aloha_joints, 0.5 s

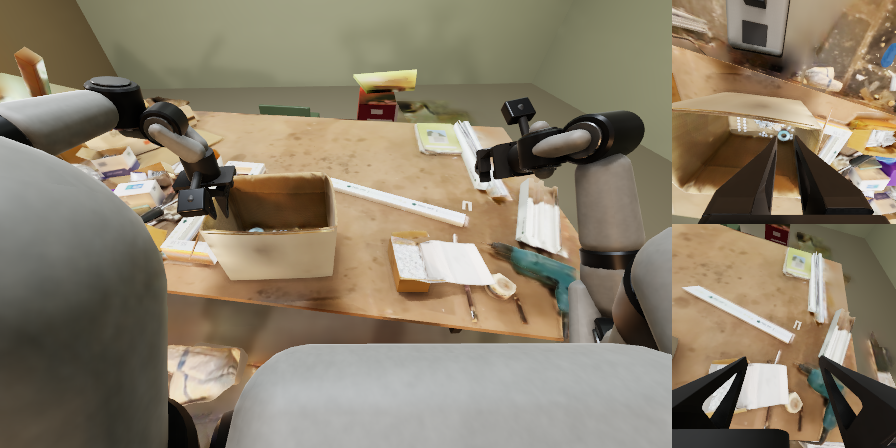R joints -8 30 18 -136 47 89 19, 553 -309 344, 75 -13 -65, 2 -98 21, 89. L joints -59 63 -49 -84 -18 -72 -80, 452 302 291, -8 -1 -100, -17 99 0, 21. Torso joints 707. Base. Camera 62 58 659, 70 0 -72, 0 -100 0
[-1.023, 1.099, -0.854, -1.458, -0.315, -1.262, -1.393, 0.24, -0.139, 0.521, 0.317, -2.377, 0.813, 1.555, 0.336, 0.99, 0.707, 0.000, 0.000, 0.000]

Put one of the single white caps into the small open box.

[-1.023, 1.099, -0.854, -1.458, -0.315, -1.262, -1.393, 0.25, -0.139, 0.521, 0.318, -2.377, 0.813, 1.555, 0.336, 0.99, 0.707, 0.025, -0.004, 0.000]
